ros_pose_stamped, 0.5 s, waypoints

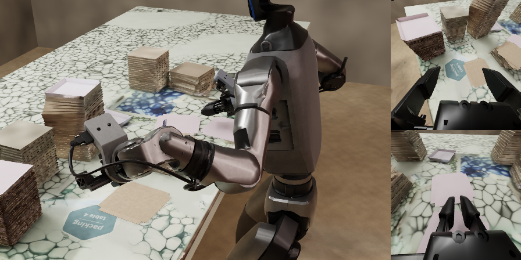R 204 -162 44, 90 9 -43, 9 -100 -3, 11. L 231 340 147, 71 -42 -57, -48 -88 5, 82. Camera -174 975 620, 30 -83 -47, -94 -33 0
right_pose: {position: {x: 0.2036, y: -0.1625, z: 0.0437}, orientation: {x: -0.844, y: -0.029, z: -0.534, w: 0.035}}
right_gripper: {position: 0.0108}
left_pose: {position: {x: 0.2307, y: 0.3401, z: 0.1471}, orientation: {x: 0.861, y: -0.207, z: 0.444, w: 0.138}}
left_gripper: {position: 0.0818}

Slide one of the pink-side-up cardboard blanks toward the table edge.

right_pose: {position: {x: 0.2007, y: -0.1667, z: 0.0390}, orientation: {x: -0.847, y: -0.019, z: -0.531, w: 0.015}}
right_gripper: {position: 0.0103}
left_pose: {position: {x: 0.2307, y: 0.3401, z: 0.1472}, orientation: {x: 0.861, y: -0.207, z: 0.444, w: 0.138}}
